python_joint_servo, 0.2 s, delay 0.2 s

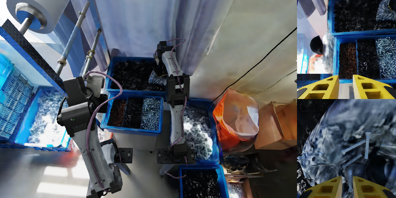R joints 8 134 123 -70 -2 -10, 487 -94 91, 16 5 -99, 31 -95 0, 13. L joints 20 51 90 -90 16 19, 159 181 347, 67 -4 -74, -7 -100 -1, 16. Camera -172 -11 926, 50 -1 -87, 1 -100 1
right.servo_j([0.146, 2.333, 2.152, -1.226, -0.029, -0.169])
right.gripper.move(0.013)
left.servo_j([0.350, 0.888, 1.577, -1.564, 0.273, 0.328])
left.gripper.move(0.016)

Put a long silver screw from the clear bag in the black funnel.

right.servo_j([0.147, 2.340, 2.141, -1.211, -0.026, -0.152])
right.gripper.move(0.011)
left.gripper.move(0.017)
